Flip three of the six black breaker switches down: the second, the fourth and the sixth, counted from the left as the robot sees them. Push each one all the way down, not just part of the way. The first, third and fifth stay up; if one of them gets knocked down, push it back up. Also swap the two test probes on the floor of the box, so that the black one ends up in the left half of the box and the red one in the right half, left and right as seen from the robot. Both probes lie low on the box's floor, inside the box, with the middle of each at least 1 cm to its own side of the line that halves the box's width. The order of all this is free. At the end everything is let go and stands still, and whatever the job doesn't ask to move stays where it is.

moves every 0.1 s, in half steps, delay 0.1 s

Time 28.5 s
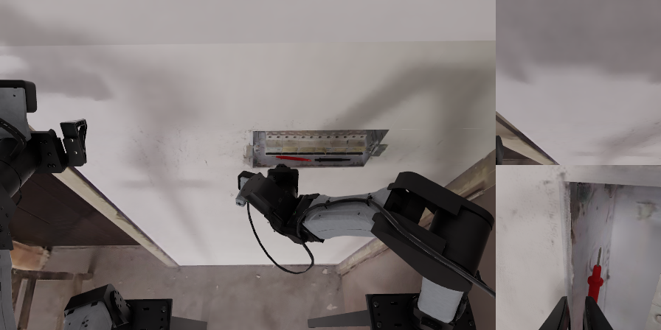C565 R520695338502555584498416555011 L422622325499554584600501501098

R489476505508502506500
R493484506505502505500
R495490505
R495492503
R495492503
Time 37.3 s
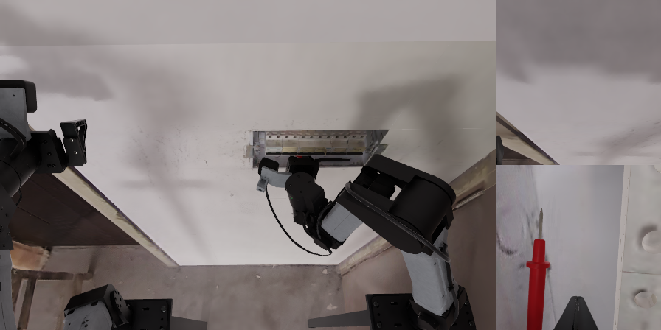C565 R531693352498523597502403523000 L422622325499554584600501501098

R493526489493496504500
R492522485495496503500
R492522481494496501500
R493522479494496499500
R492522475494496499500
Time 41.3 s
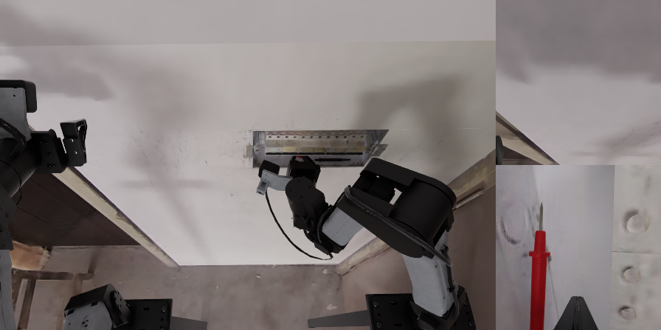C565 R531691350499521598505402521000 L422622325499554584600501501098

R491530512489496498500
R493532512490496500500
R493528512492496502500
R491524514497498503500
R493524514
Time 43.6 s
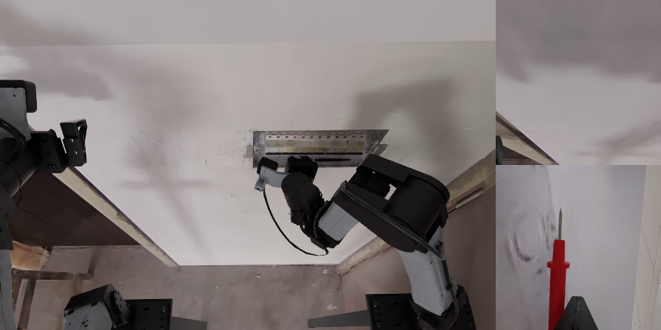C565 R530694351500524597507403524000 L422622325499554584600501501098

R490512467495496495500
R491512471495494495500
R494514475495494495500
R495514479495494495500
R495514479495494495500
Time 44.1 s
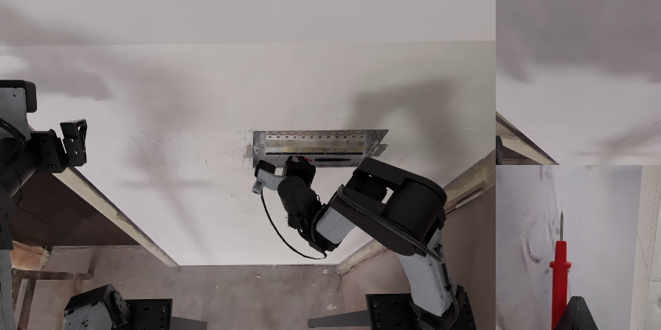C565 R529694350501523597507403523000 L422622325499554584600501501098

R497514480494494493500
R497514480494494493500
R497514480494494493500
R497514480494494493500
R495514477494494493500
R494514473495494495500
R490514467495494495500
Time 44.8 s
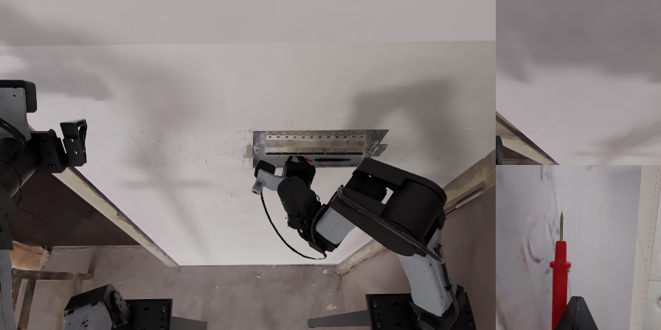C565 R529694349501523597508403523000 L422622325499554584600501501098

R492514465494494493500
R494504473494492493500
R495494481494492493500
R497486486497492495500
R498478490499494496500
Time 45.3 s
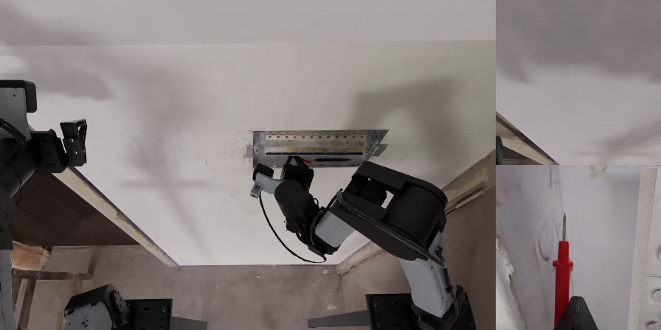C565 R528694347500524597506403524000 L422622325499554584600501501098

R498482490501496496500
R498482492
R498482492
R498482492
R498482492
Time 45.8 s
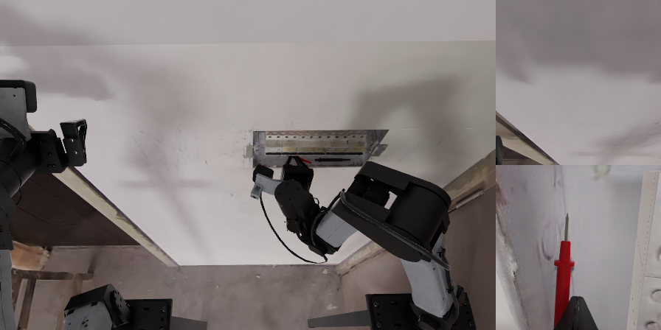C565 R528694347500525597504403525000 L422622325499554584600501501098

R498482492
R501484494
R500484498
R500484500
R500486502
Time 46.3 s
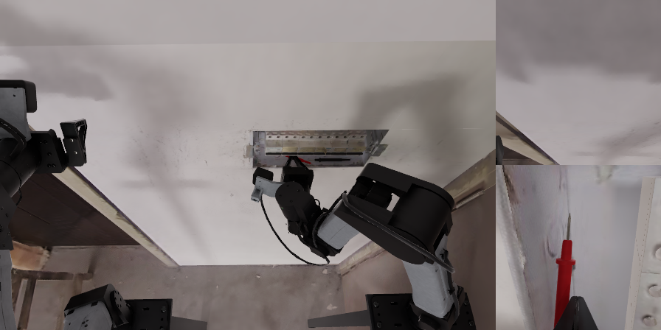C565 R527693346497526597502403526000 L422622325499554584600501501098

R502490501
R504496501
R504498501
R504498501
R504498501
R504498501
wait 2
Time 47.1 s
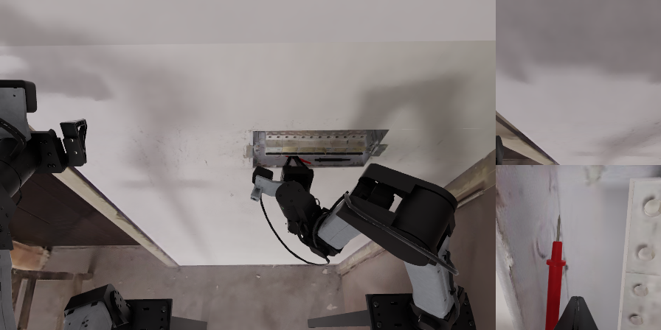C565 R527692346498525597503403525000 L422622325499554584600501501098

hold
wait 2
R493500514504498499500
R486500528508494498500
R485506534505494497500
R488522538499494494500
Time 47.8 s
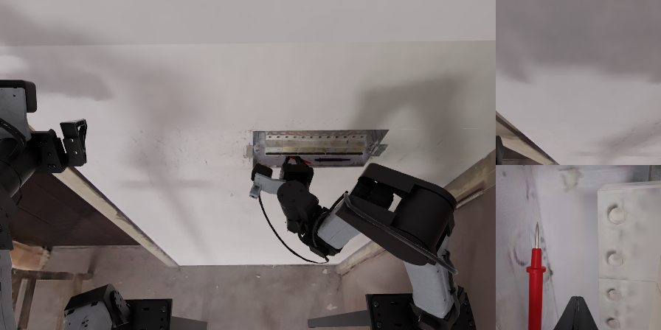C565 R526689348497520598505402520000 L422622325499554584600501501098

R492530528493496496500
R490532519491496498500
R488536511489496498500
R490538509488496501500
R490538509488496503500
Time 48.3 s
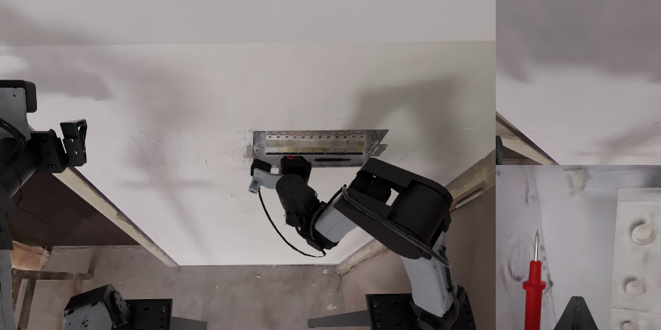C565 R526692350498523597502403523000 L422622325499554584600501501098

R492534510493496504500
R489530505495496503500
R487528499495496503500
R486522493
R485522489
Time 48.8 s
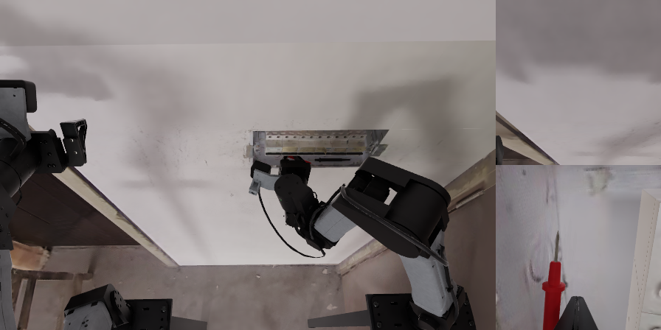C565 R526694350497525597503403525000 L422622325499554584600501501098

R487522487
R488522482
R492522481
R495522479
R497522478
